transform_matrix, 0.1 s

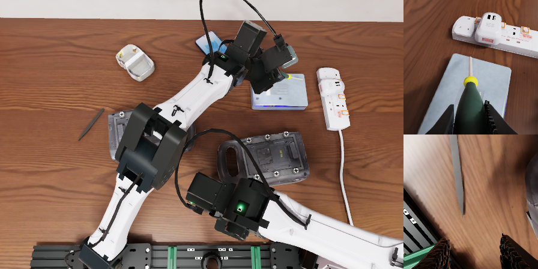R 108 -53 110, 4 -5 -100, 93 -37 5, 36. L 467 -184 129, 21 -78 -59, -96 -27 1, 20. Camera 64 34 792, 33 -1 -94, 0 -100 1
right matrix: 0.376 0.926 0.039 0.108 0.926 -0.374 -0.046 -0.053 -0.028 0.054 -0.998 0.110; gripper: 0.036
left matrix: 0.169 -0.962 0.212 0.467 -0.566 -0.271 -0.779 -0.184 0.807 0.012 -0.590 0.129; gripper: 0.020

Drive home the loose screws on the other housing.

right matrix: 0.341 0.940 -0.004 0.104 0.940 -0.341 -0.010 -0.045 -0.011 0.000 -1.000 0.114; gripper: 0.035
left gripper: 0.000
